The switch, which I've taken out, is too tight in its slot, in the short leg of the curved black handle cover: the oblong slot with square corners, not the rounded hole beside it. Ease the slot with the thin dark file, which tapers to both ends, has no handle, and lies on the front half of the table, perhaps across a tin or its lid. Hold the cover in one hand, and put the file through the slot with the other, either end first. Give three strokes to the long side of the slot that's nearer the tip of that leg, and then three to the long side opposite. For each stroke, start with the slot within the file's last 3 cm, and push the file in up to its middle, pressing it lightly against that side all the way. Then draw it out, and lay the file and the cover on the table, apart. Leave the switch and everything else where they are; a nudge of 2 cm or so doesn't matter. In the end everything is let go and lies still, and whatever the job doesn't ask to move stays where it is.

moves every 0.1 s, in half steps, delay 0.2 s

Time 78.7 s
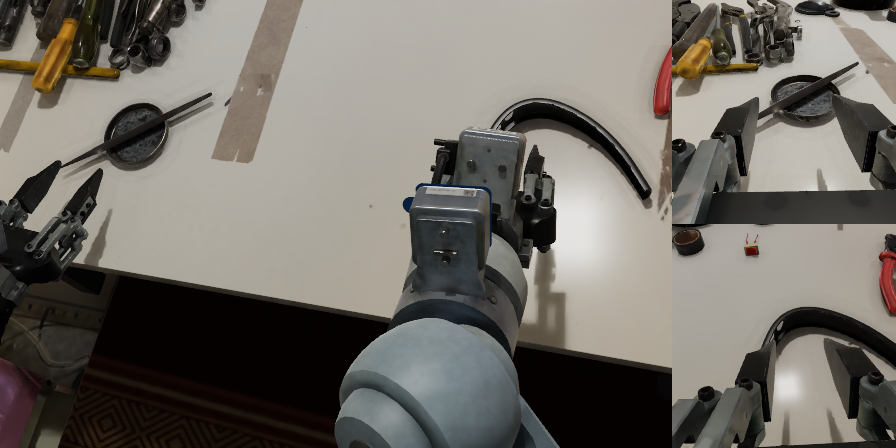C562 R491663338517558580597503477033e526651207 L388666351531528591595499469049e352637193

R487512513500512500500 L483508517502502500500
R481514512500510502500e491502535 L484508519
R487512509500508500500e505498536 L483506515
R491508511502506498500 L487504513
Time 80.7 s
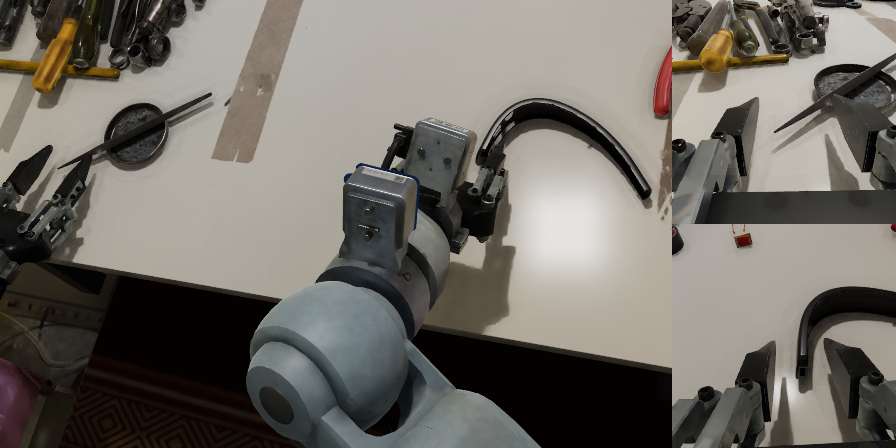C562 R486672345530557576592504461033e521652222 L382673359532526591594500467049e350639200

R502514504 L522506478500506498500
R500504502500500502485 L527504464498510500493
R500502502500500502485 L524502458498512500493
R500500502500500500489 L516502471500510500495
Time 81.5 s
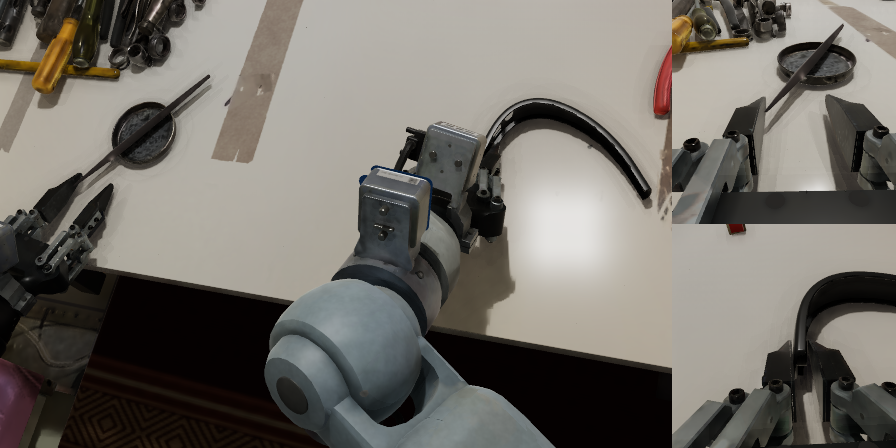C562 R486677347530558576592504461010e522652222 L388676351541526588591500458037e348637197

R498500500500500500493 L507500487
R500500500500500500493 L509500489500504500493
L511500489500506500494
L513502489500506500495
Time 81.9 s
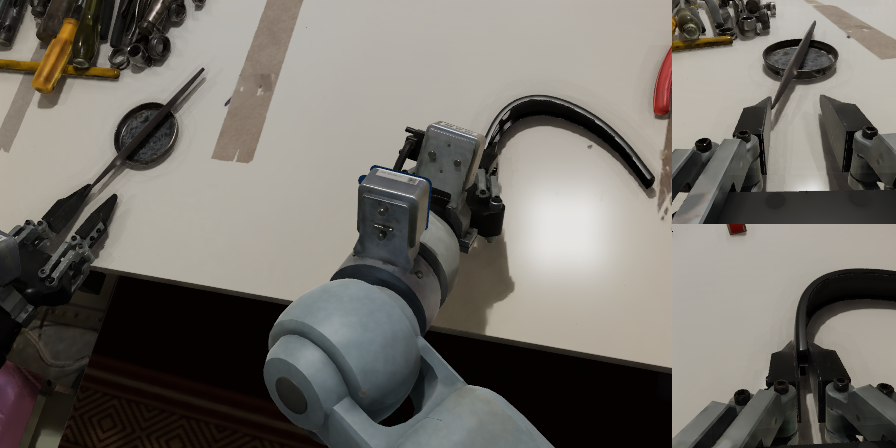C562 R486676347530558576592504461008e522652222 L391676348544525586589500454031e347636195

L511502491
L507504493
Re507498507 L504502496
Re507498507 L504502496
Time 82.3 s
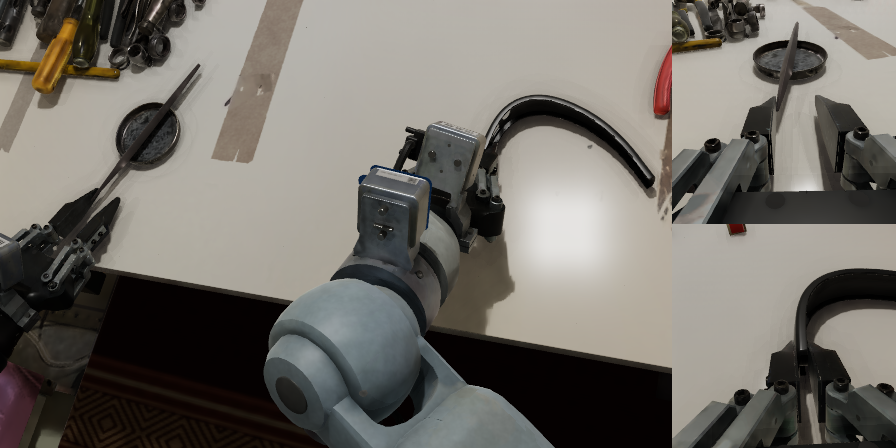C562 R486676347530558576592504461008e522652223 L392676347547525585588500452026e346635195

L504502496
L502504498
hold
hold
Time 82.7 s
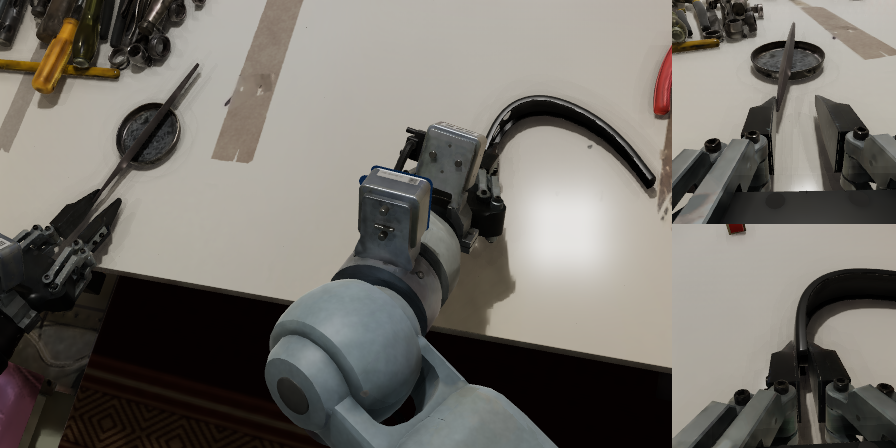C562 R487677347530558576592504461008e523652223 L393676346547525585587500451026e346635195

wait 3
R492472503502488500493 L504500520500502500500
R484446505504476500493 L508502542500504500500
R481440508508470501493 L512498545500506502500
R481454508508468501493 L513498539
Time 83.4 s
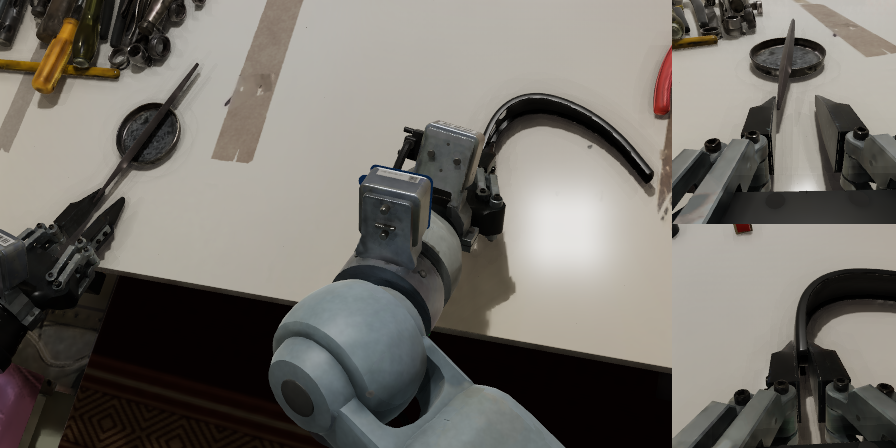C562 R485674347526558578594504466008e526651223 L393676348548526584587499451026e347636197

R482470506506466499493 L510498523500502500490
R483472508508466499493e589452512 L505498514500502500490
R483476508508466499493e590444514 L500500504500500500477
R481478508508466497493 L500498502500500500482
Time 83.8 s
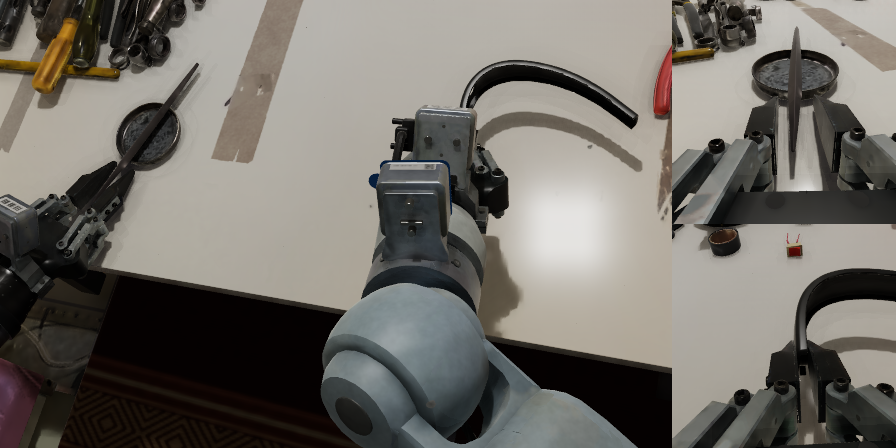C562 R481667348506554584599506489008e539645222 L395676355549526583586500449020e346638204

R478480506508466499493 L500498502500500500490
R480482506508468499493 L500496500500500500492
R484484505508468499493e561444511 L502474498500500500492
R480488506506466499493e556442515 L504450496500500500492
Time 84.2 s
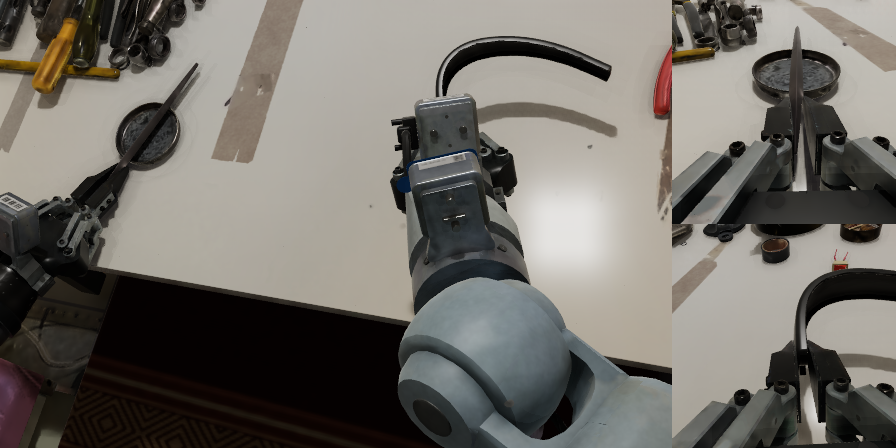C562 R477663350486550586599506513008e554634224 L395676355549526583586500449008e346638204

R489492507506470497493 L521440484504504502492
R489492507506474497493 L540446473506508503492
R490496505504480500493 L543460468504510504492
R490496505504480500493 L547468466504510506492
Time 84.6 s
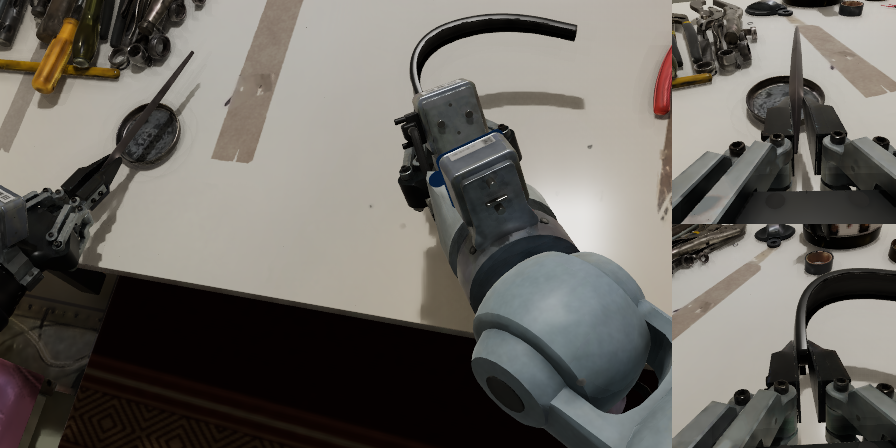C562 R473661350466546582593504536008e564625226 L398668353550526582585501448008e345637202

R488496505504478500493 L555474459504512506492
R493496507504480498493 L557478459502512504492
R493496507504478498493 L557480461504512506492
R490496505506476499493 L561480459505514508492
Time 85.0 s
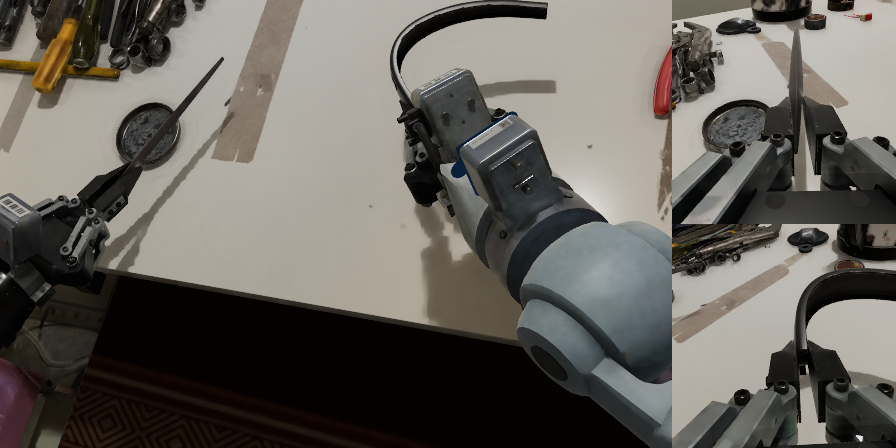C562 R470660351454543577587503550008e568620227 L408663346555525579581505442008e344634199

R495496506506480499493 L559482461504514506492
R493500507504480500493 L557482463504512504492
R490498505504478500493 L559486463504512504492
R495498506504482498493 L557486465504512504492
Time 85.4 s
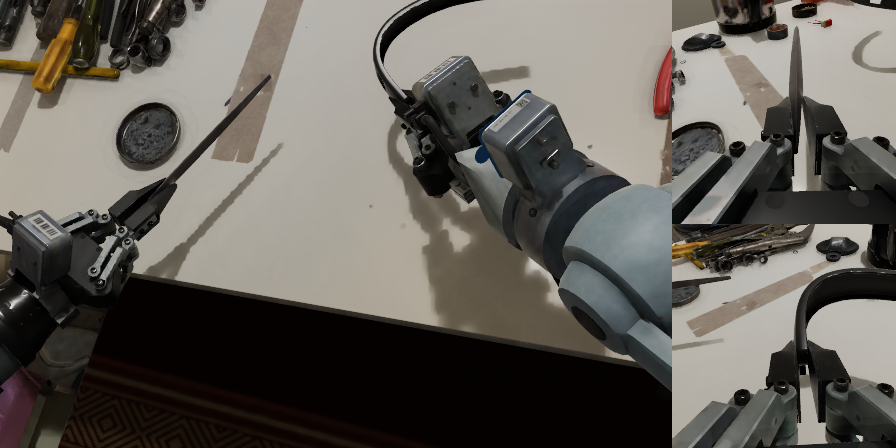C562 R467658351442541570577501563008e569617230 L419659339561525575576510435008e342633197

R499500506502490498493 L536492477502508504492
R498500504 L529496485502506504492
L529498489502504504492
L531496491502504502492
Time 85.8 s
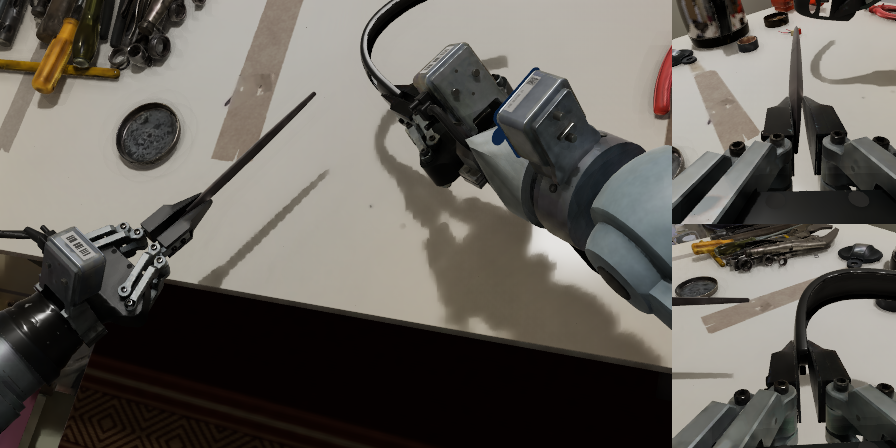C562 R466658352435540565571499571008e570615232 L428658333565525572571514431008e342632196

L528492494502504500492
L520494496
L518496498502504500492
L516496497
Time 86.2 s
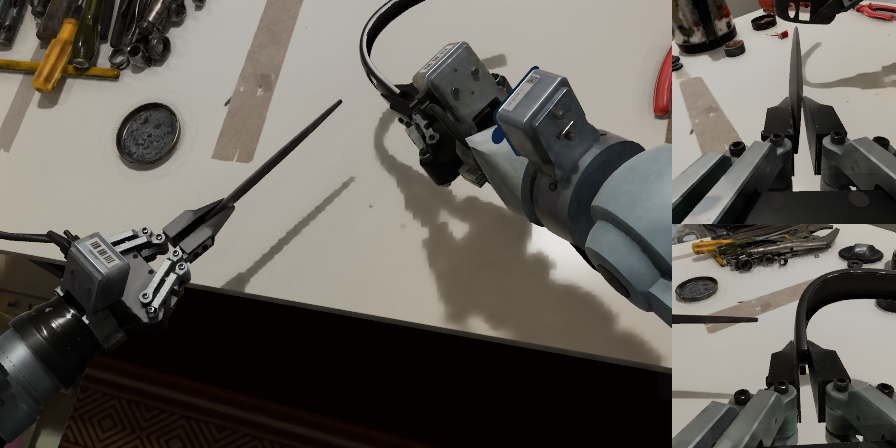C562 R466658352435540565570499571008e570615232 L433658331566526570569516429008e342633197

L516496497502502502492
L516498497
L514496499502502500492
L506496499
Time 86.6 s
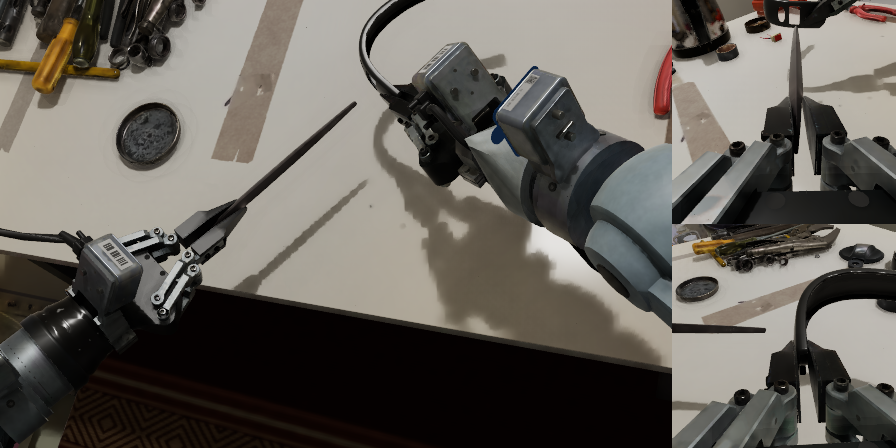C562 R466658352435540565570499571008e570615233 L436657330567526569568517428008e343634198

hold
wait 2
L505494514
L510490527
L521492530
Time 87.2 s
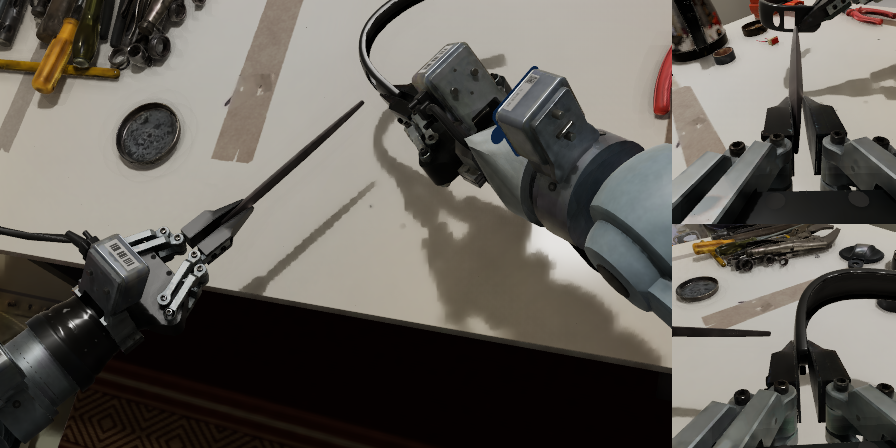C562 R466658352435540565570499571008e570615233 L438657331568525569567517428008e343635199

L524496524
L517498515
L514500503
L514504495
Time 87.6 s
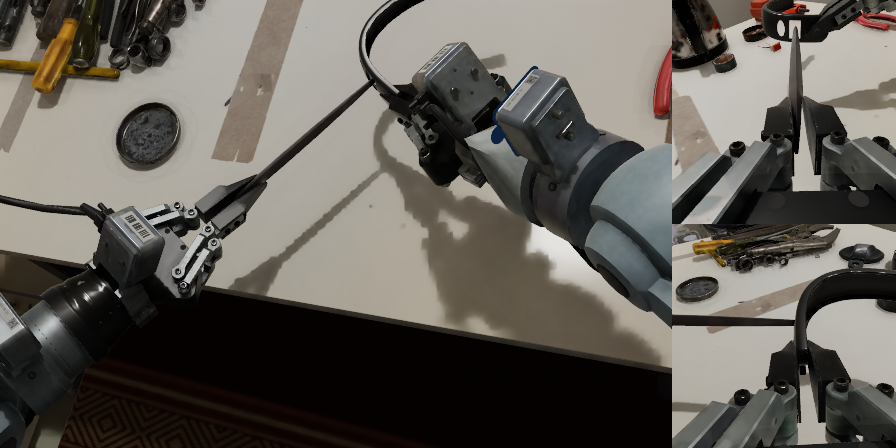C562 R466658352435540565570499571008e570615233 L441656335568525569567517428008e345638204

L517504490
L515502491
L517502489
L517502489
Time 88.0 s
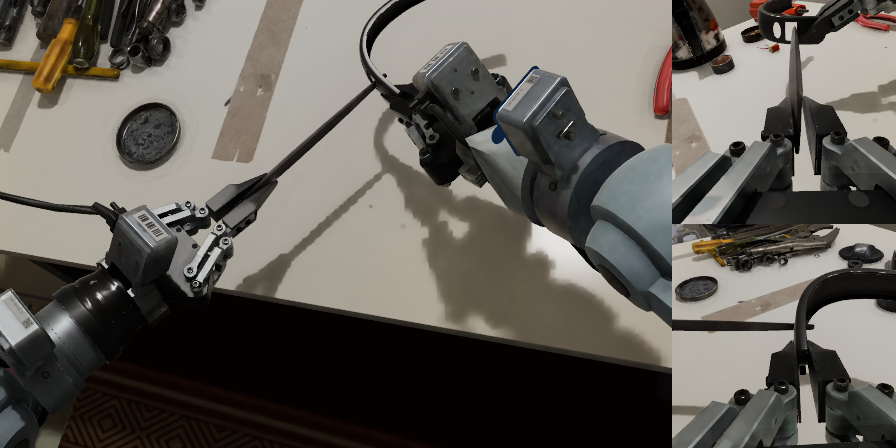C562 R466658352435540565570499571008e570615233 L443656335568525569567518428008e347639204

L515502489
L511502491
L507502493
L507500493
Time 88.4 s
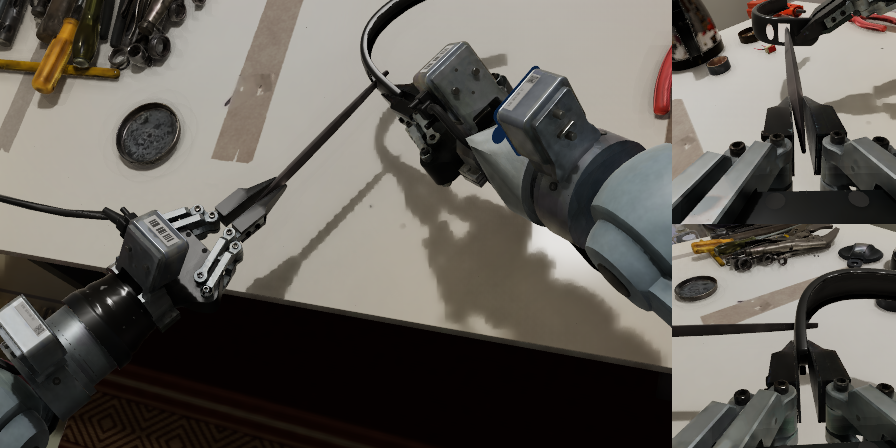C562 R466658353435540565570499571008e570615233 L445656334567525570567518428008e348639204

L507500493
L507500493
L506500496
L504500496
L504500498
hold
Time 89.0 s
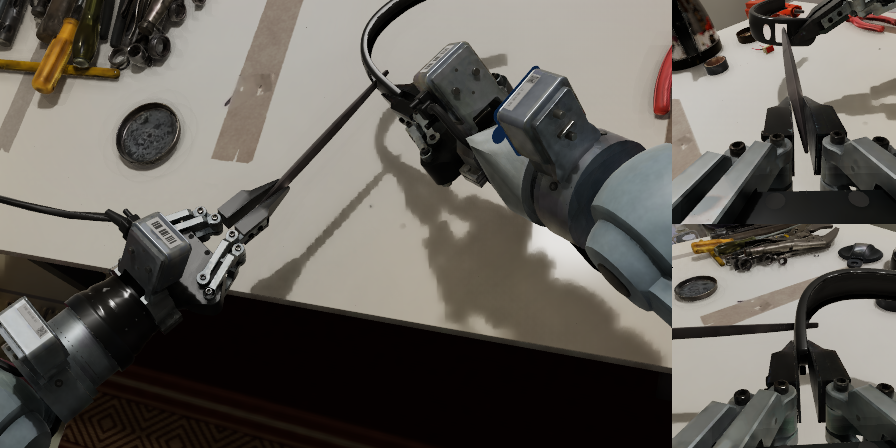C562 R466658353435540565570499571008e570615233 L446657334568525569567517428008e348639204

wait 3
L506500505
L511500511
L522498528
L532498541
L540498549
L542498551
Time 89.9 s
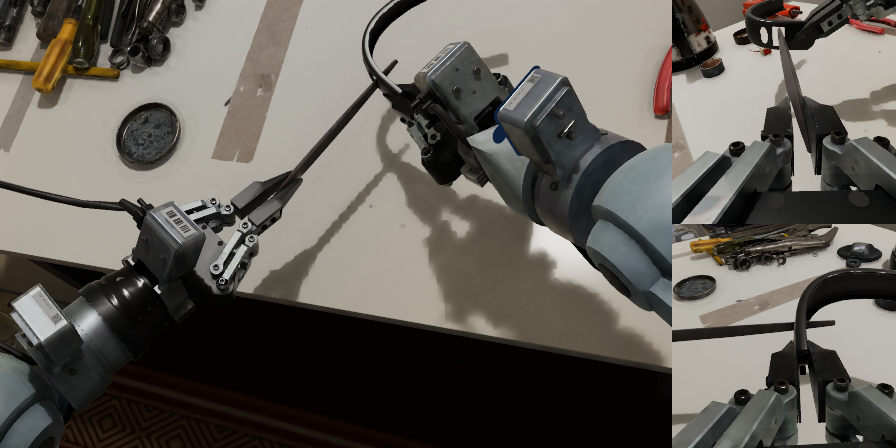C562 R466658353435540565570499571008e570615232 L449657337568525569567517428009e350642207

L544498546
L544498542
L533500529
R496500498 L520500522
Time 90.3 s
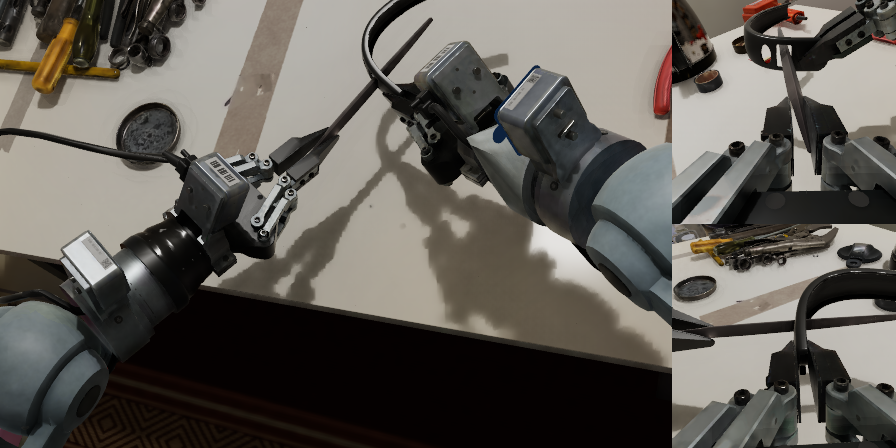C562 R466658353435540565571499571008e570615232 L457657346567525569567517428009e357647217

R496498496 L498500500
R496498496 L481498484
L461498461
R506500505 L452500450
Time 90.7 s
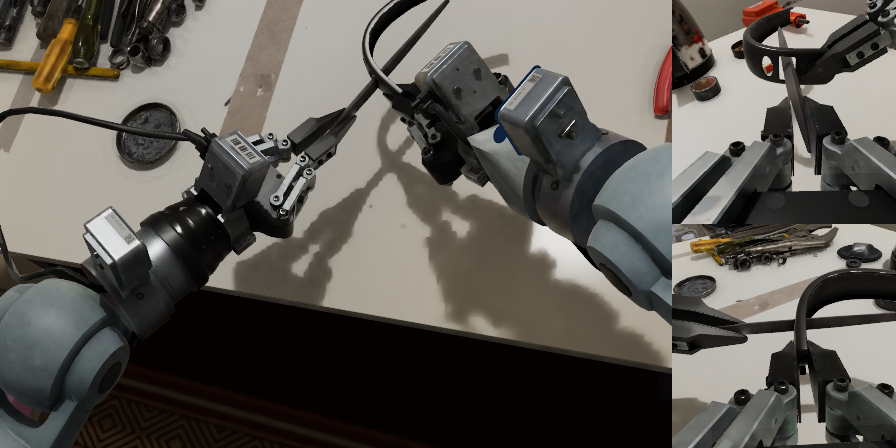C562 R466658352435540564570500571008e570615232 L459656348568525569567517428009e359648220

R513502513 L463502467
R513502515 L436502437e446460428
R517504517 L434506431
R517500515 L467504463
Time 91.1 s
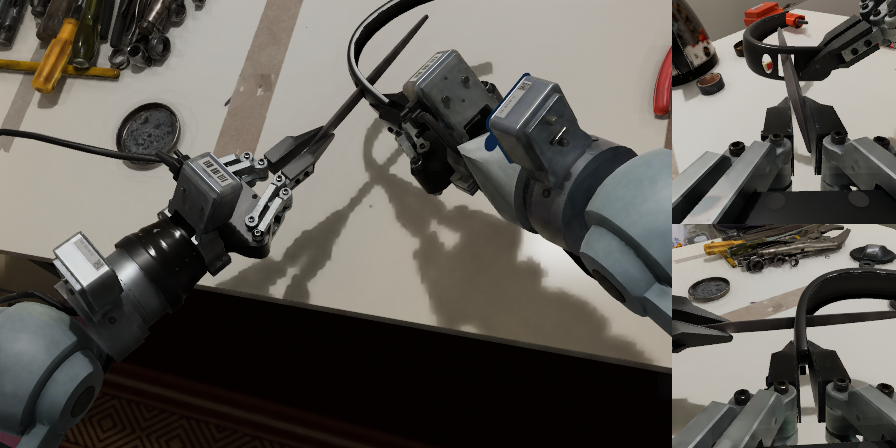C562 R463658350433540563569501573008e570615232 L454656342568524569567517428009e355646214

R517500515 L480504476
R517500515 L480502480
R517500515 L489502493
R517500515 L503504510
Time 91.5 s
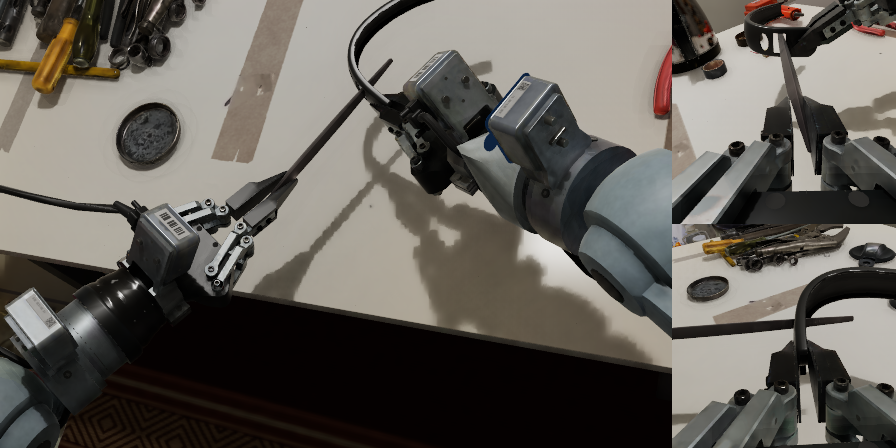C562 R463658350433540563569501573008e570615233 L447656335568525569567517428009e349641205

R517500515 L521502530
R511500509 L532502541
L538502549
R496500494 L542502551
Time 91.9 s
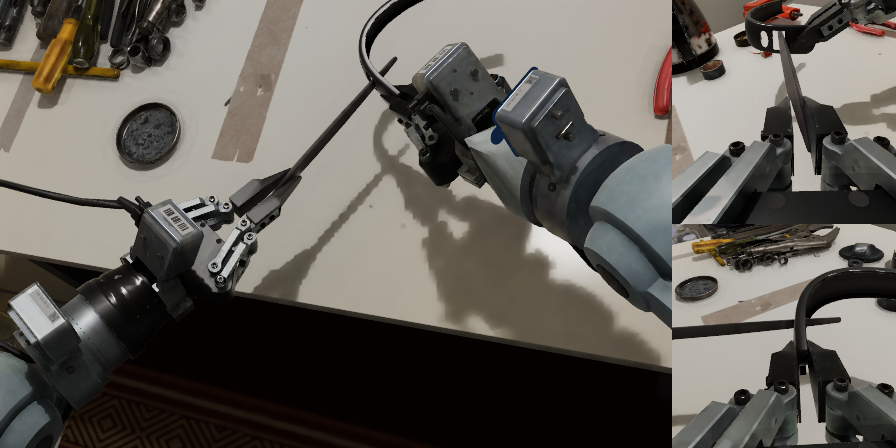C562 R466658353435540565571499571008e570615233 L449656337568525569567517428009e350642208

R494500495 L542500549
R494500495 L538498547
R494500495 L527498534
R494500495 L518498525
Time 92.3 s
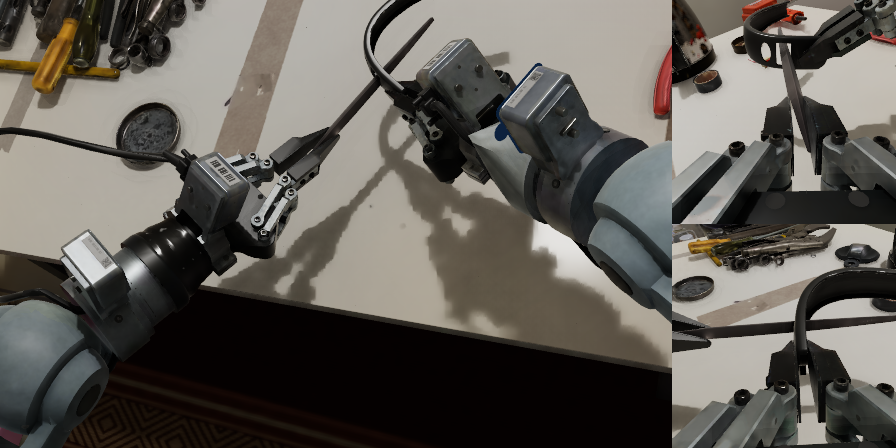C562 R467658353436540565571499571008e570615233 L457657346568525569567517428009e357647217

R494502495 L496500500
R494502495 L479500484
R496500496 L461500463
R506500505 L450498450
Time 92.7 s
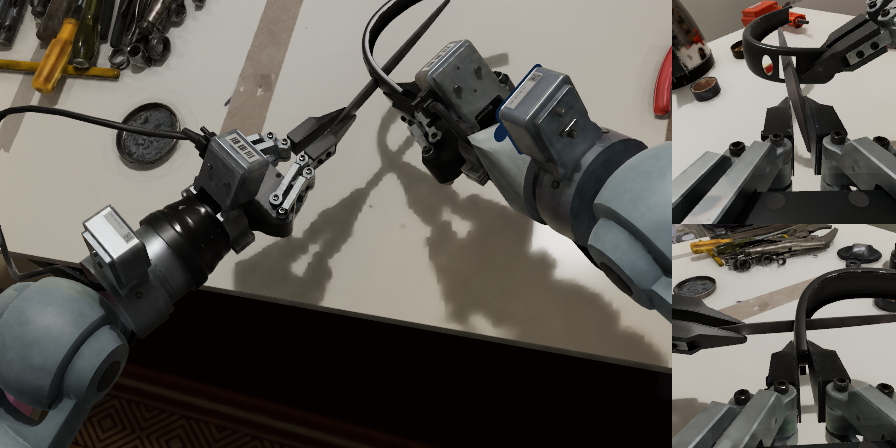C562 R466658352435540564570499571008e570615233 L459656348568525569567517428009e359648220

R513500511 L465502463
R511500509 L467504461
R506500505 L460504451
R504500504 L471506460
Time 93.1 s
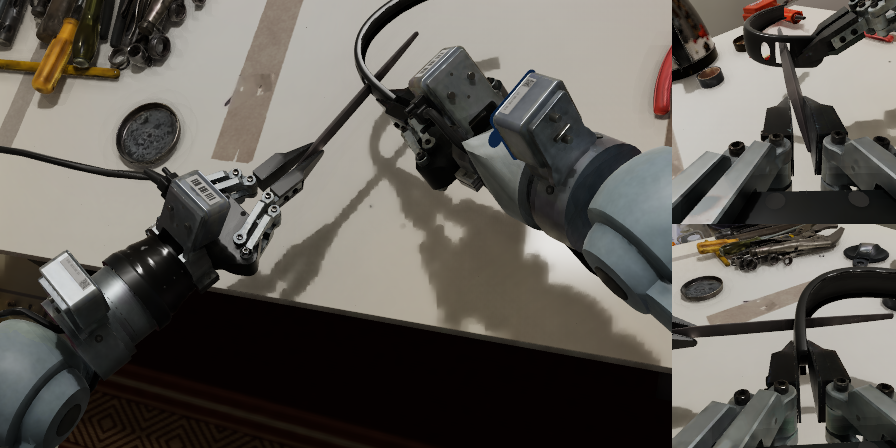C562 R465658352434540564570500572008e570615233 L452656340568525569567517428009e353644211

L482506473
L484504477
L491504491
L507504507
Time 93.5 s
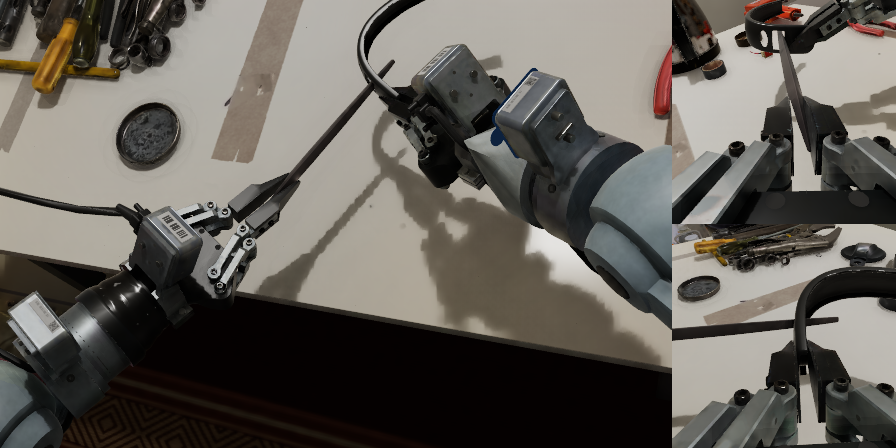C562 R466658352435540564570500571008e570615232 L447656334568524570568517428009e349640205

L522504528
R496498496 L533502539
R487498491 L538502545
R487500489 L537500539
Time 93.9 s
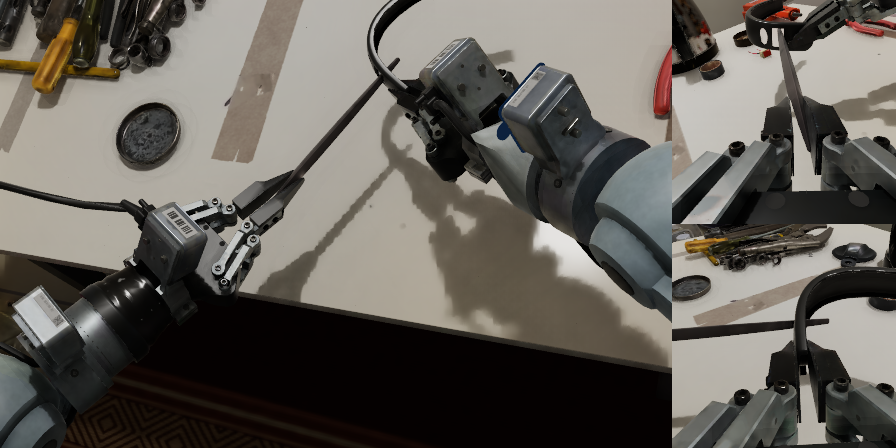C562 R468658354436540566571499570008e570615232 L450656336568525569567517428009e350642207

R489500491 L531500531
R489500491 L524500526
R487500491 L518500523
R487500491 L517500517
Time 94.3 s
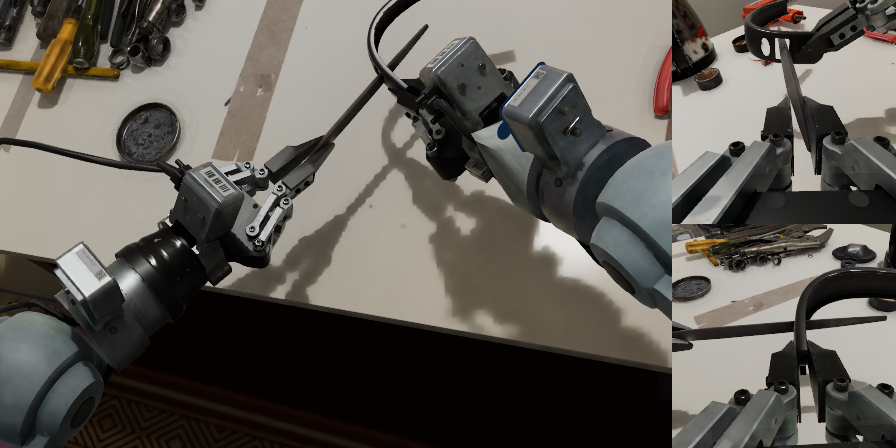C562 R468658354436540566571498570008e570615232 L456657343567525569567517428009e356646215

R489500493 L515500515
R491500493 L515500513
R492500495 L511500511
R494502495 L511500509
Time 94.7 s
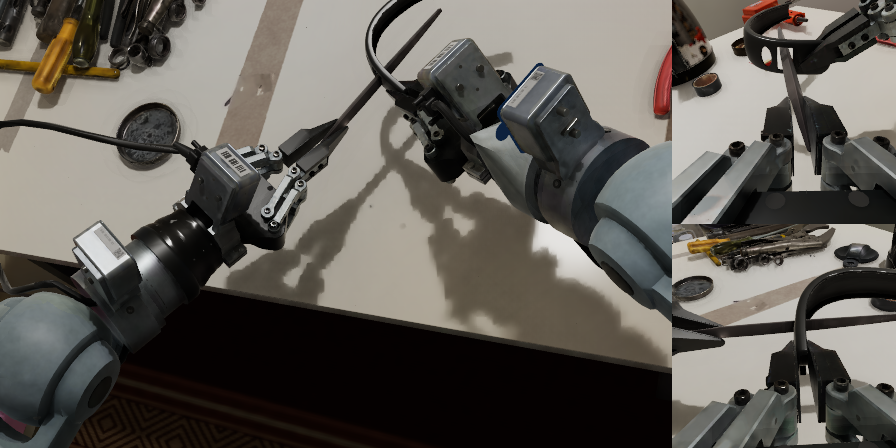C562 R467658353436540565571499571008e570615232 L459657347567525569567518428009e358648219

R494502497 L511500511
R496500496 L511500511
R496502496 L508500505
R496502498 L504500502
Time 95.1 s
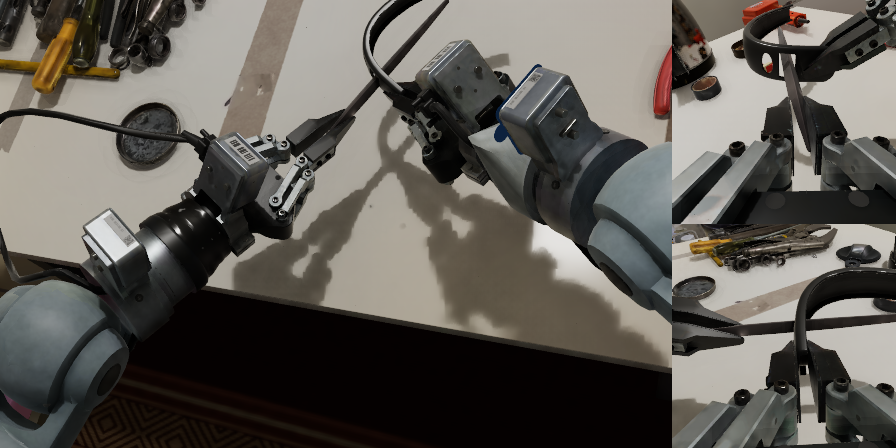C562 R467658353435540565571499571008e570615232 L460657349567525569567518428009e359649221

L502498502
L500498502
L500500500
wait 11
L491498493
L483498487
L465496469
R508500505 L456498458
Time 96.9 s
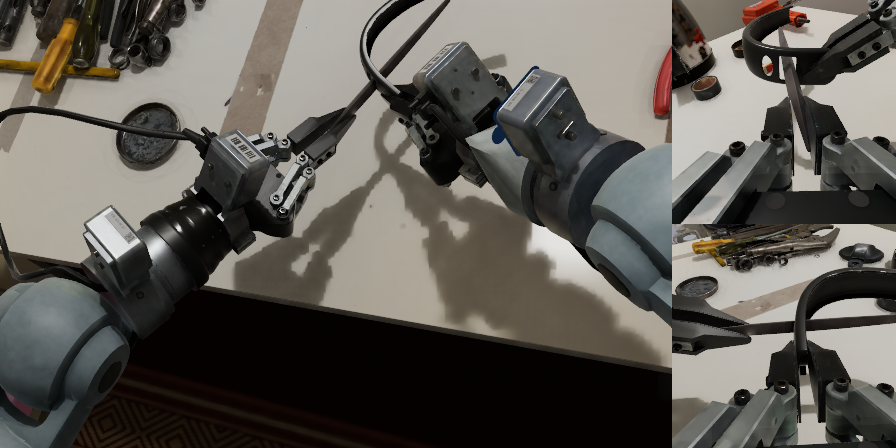C562 R465658352435540564570500572008e570615233 L459657349567525569567517428009e359648220

R517502513 L467500467
R519502512 L500500500
R517502511 L500500500
R515500511 L503498506
